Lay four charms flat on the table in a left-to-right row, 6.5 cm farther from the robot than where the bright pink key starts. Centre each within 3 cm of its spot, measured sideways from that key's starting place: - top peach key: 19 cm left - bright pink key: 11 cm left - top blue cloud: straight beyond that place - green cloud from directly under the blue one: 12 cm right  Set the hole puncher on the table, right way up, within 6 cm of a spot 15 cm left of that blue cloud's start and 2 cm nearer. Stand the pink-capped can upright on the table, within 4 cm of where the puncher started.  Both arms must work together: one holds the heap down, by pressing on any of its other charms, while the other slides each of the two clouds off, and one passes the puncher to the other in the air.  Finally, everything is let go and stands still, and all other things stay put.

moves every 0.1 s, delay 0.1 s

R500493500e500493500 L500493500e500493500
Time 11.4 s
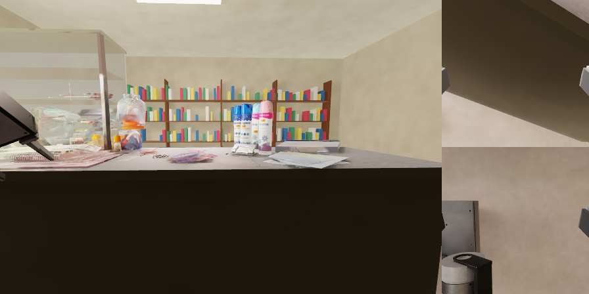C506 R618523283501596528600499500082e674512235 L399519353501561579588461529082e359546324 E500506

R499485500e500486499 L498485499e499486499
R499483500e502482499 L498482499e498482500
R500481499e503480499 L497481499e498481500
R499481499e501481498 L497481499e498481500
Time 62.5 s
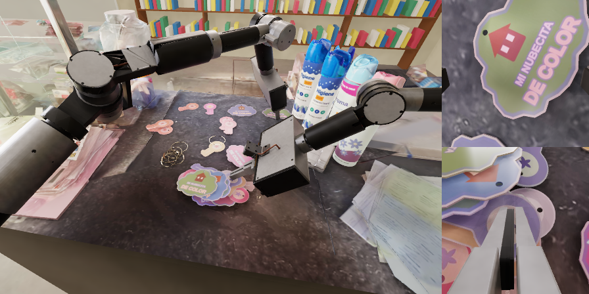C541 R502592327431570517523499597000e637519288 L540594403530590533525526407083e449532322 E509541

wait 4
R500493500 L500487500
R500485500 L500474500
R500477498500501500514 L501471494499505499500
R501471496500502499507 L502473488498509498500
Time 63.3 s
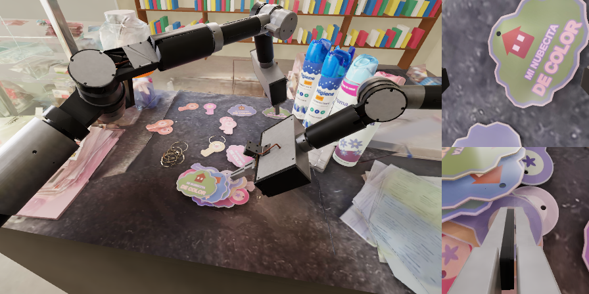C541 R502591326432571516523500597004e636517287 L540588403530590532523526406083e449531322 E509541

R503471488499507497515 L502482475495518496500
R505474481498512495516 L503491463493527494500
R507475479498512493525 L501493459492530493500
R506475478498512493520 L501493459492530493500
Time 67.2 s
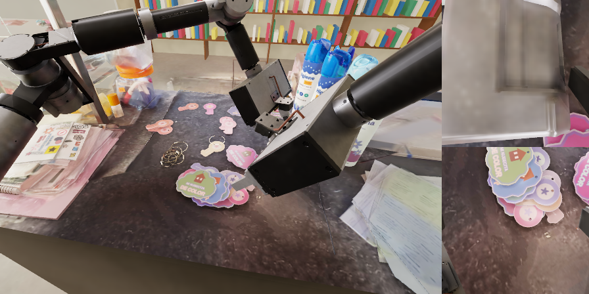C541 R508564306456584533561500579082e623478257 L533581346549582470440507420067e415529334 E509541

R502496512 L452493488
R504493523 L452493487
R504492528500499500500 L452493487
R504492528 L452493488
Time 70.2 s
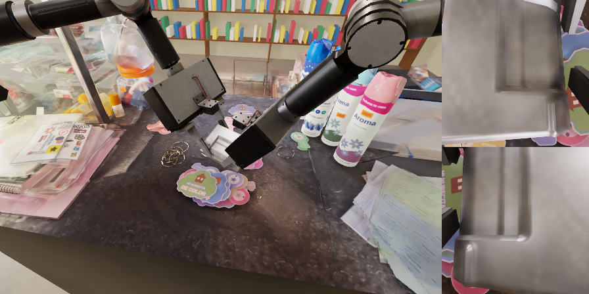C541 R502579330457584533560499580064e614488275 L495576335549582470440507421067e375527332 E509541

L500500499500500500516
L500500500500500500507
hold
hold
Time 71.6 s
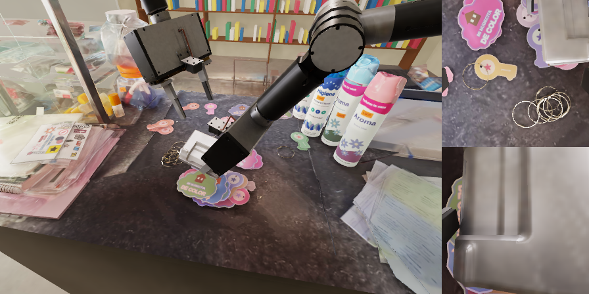C541 R488580326454584528551499586064e604491280 L482560351529594482438504422083e383513327 E509541

R446505485499489500490 L488494533512501521500
R446505486500489500490 L494497518507501511500
R446505486500489500490 L500499504
R455514488500491500490e467526517
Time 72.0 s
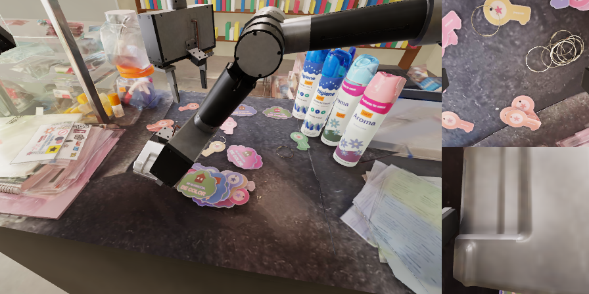C541 R466582321450584521537499593064e588497287 L478559362507600495436500423083e398505325 E509541

R465522490499493500490e474528517
R480525493499496501490
R492525497
R499519499
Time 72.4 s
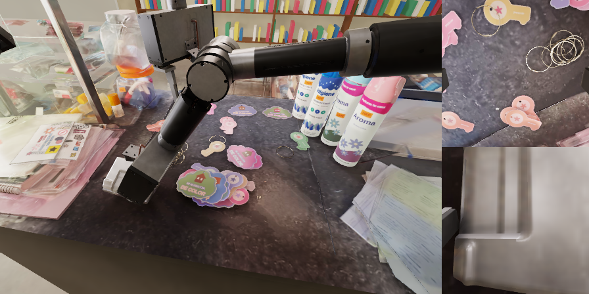C541 R452590317448584515528500596064e577506292 L478559362507600495436500423083e398505325 E509541

R500512499
R500505500500500500519
R500501500500500499519e501506504
R500500500500500500507e501505503
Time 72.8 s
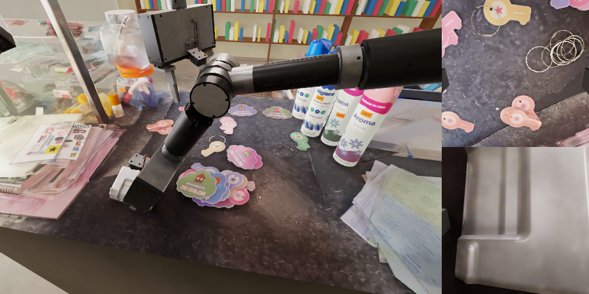C541 R453595318449584516529499596082e577508293 L478559362507600495436500423083e398505325 E509541

hold
hold
hold
hold
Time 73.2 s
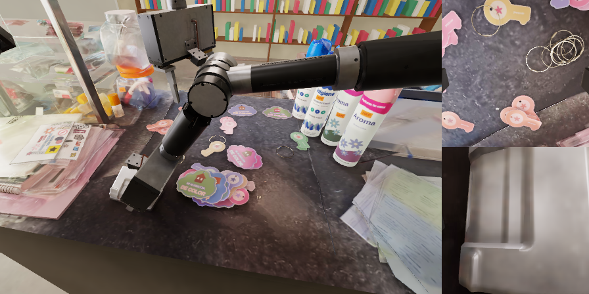C541 R452594317447584516529500596082e578509294 L478559362507600495436500423083e398505325 E509541

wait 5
R506486498
R512473496
R516466497
R518466497
R528469501503508501500
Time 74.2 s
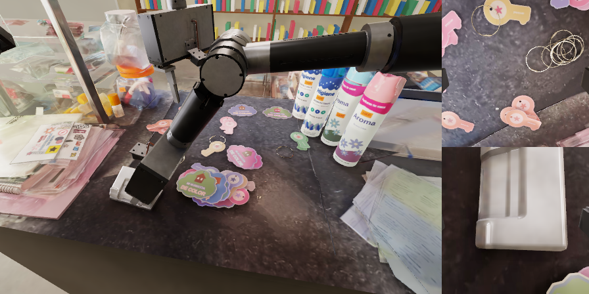C541 R458585316448584515529500596082e583503291 L478559362507600495436500423083e398505325 E509541

R538473505507515502500e531461471
R553479509511522503500e531447452
R563484511512528504500
R568485513513529503500
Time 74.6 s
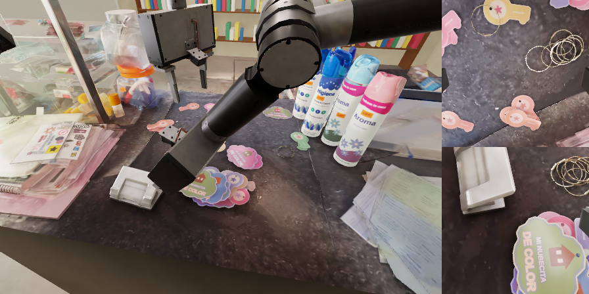C541 R475575317451579537554494584082e593487276 L478559362507600495436500423083e398505325 E509541

R568485513514529503500
R567485513514530503500
R567485512514529503500
R566485512514529502500e471485437
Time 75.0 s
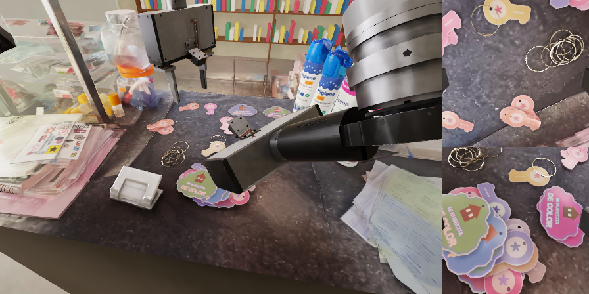C541 R503569323471566569586486550082e589466242 L478559362507600495436500423083e398505325 E509541

R566485511514529502500e474493455
R564486510513529504500
R565487510513529504500
R565487510513529503500
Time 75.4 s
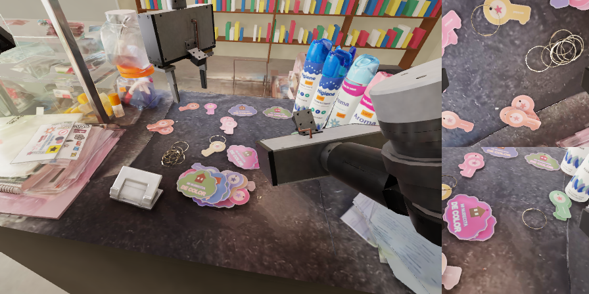C541 R531564328503550586599487505082e577463223 L478559362507600495436500423083e398505325 E509541

R565487510512529503500e485503509
R561487510512529504500e492504527
R556492509511529505500
R545493512508520502500
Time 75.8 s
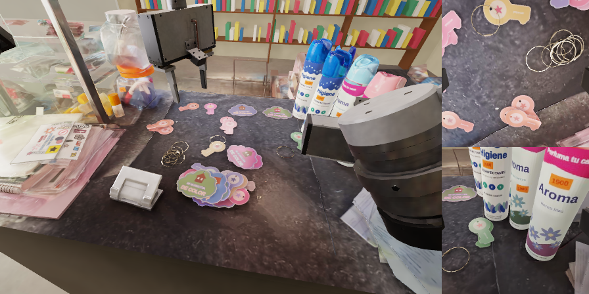C541 R562557332544533583589497454082e570465225 L478559362507600495436500423083e398505325 E509541

R536495514504511501500e517501532
R520498508502505501500e523499527
R504503502
hold
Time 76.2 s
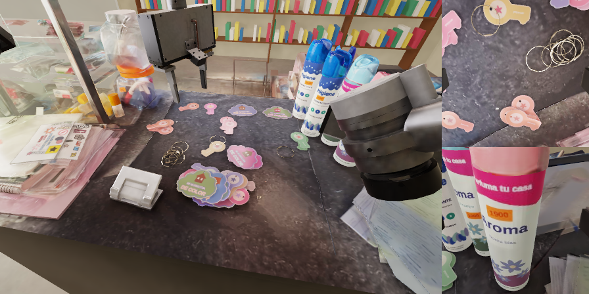C541 R572557336552531579584500445082e571466233 L478559362507600495436500423083e398505325 E509541

hold
hold
R505504509
R509508518
R512509520e522506536
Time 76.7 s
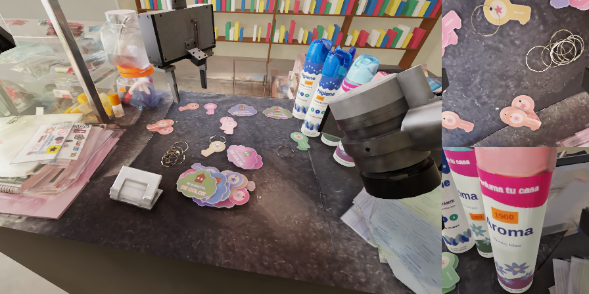C541 R573557338552531580584501446082e572466235 L478559362507600495436500423083e398505325 E509541

R512508519e530507539
R509509514
R507506509
R504502505500500500460e512503513
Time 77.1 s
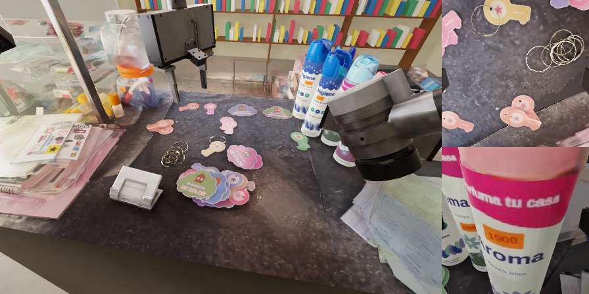C541 R577561345552530580584500446082e579468247 L478559362507600495436500423083e398505325 E509541

R501500501500500500460e512502510
R500501500499500500482
R500500500499500500486
R500500500500500500486
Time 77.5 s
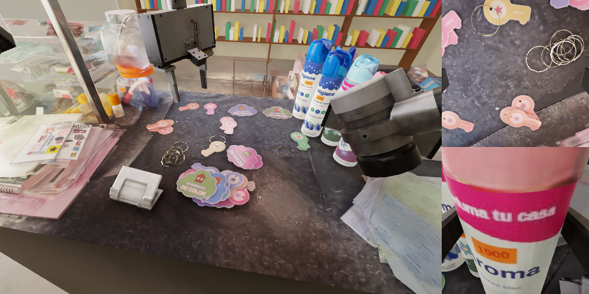C541 R578560346552530580584500445055e582469249 L478559362507600495436500423083e398505325 E509541

R500500500500500500486
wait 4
R498488500
R495476500
R478480500501495500490e513498497
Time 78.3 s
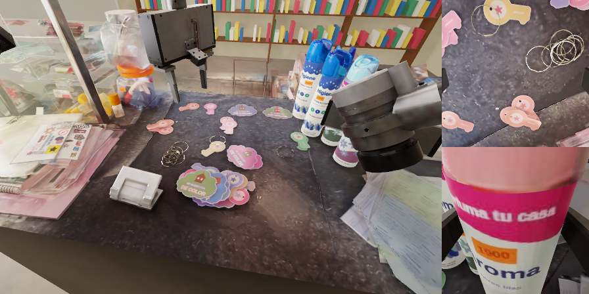C541 R577559346552532579584499446055e583469249 L478559362507600495436500423083e398505325 E509541

R462488501501491500490e509501505
R455498501500489501490
R454501501500489501490
R470510500500493500490
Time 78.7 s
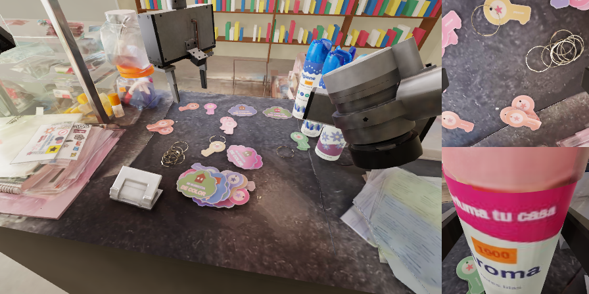C541 R562555346541532586590500457055e585469249 L478559362507600495436500423083e398505325 E509541

R486517500e496510522
R496515500e504511524
R498513500
R500505500500500500528
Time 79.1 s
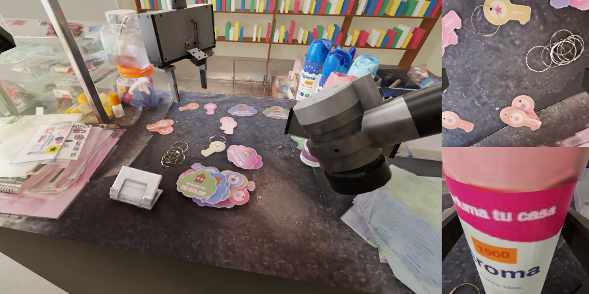C541 R556560346538531587592500461055e583472255 L478559362507600495436500423083e398505325 E509541

R501501500500500500528
R500499500500500500510
hold
hold
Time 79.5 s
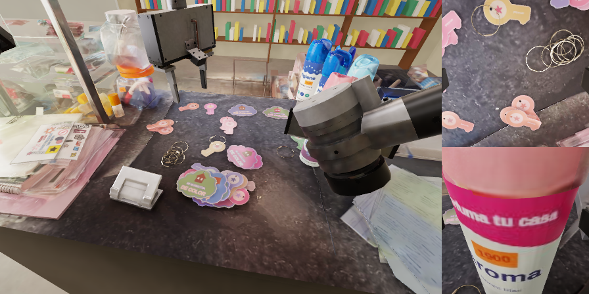C541 R556560346537531588592500461082e583472255 L478559362507600495436500423083e398505325 E509541

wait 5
R496496489
R491493479
R488490474
R488489473e504497494
R488489474e505498497
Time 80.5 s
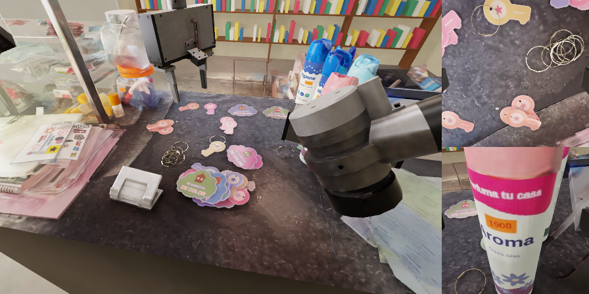C541 R552557338538530587592500460082e582470252 L478559362507600495436500423083e398505325 E509541

R488491475
R493495486
R497498497
hold
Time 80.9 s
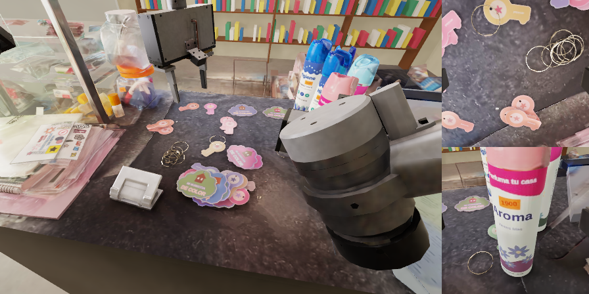C541 R548555330537531588592501461082e582470250 L478559362507600495436500423083e398505325 E509541

hold
hold
hold
hold
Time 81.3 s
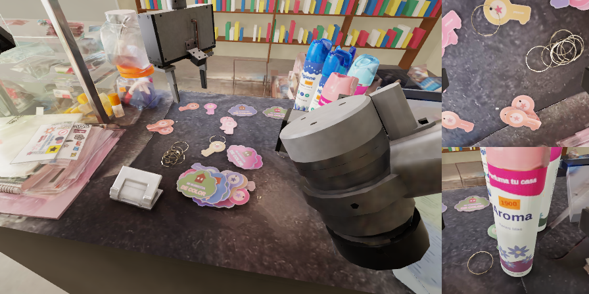C541 R548555330537531588592501461082e582470250 L478559362507600495436500423083e398505325 E509541

hold
hold
hold
hold
